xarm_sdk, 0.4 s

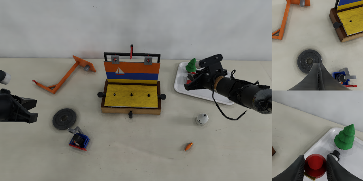R 533 -230 126, 76 32 -56, 42 -90 6, 29. L 317 276 236, 61 -21 -77, -33 -95 0, 0. Camera 91 -20 628, 58 2 -81, 4 -100 0
right.set_servo_cartesian([533.1, -230.1, 125.7, 174.0, -55.6, 30.1])
right.set_gripper_position(246)
left.set_servo_cartesian([316.8, 275.9, 235.5, -179.7, -39.9, -19.3])
left.set_gripper_position(0)

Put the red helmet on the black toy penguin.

right.set_servo_cartesian([513.3, -169.9, 136.7, 175.5, -52.6, 26.6])
right.set_gripper_position(207)
left.set_servo_cartesian([316.9, 275.8, 235.5, -179.7, -39.9, -19.3])
